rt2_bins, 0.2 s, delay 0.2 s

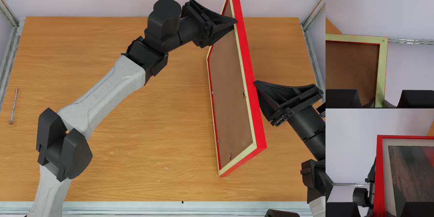R 293 -210 329, 88 47 0, 1 -1 -100, 18. L 465 -172 331, 56 -83 -8, 7 -5 100, 17. Camera 18 5 843, 40 -1 -92, 0 -100 2

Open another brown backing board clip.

0 128 128 128 128 127 128 255 128 129 127 128 128 129 155
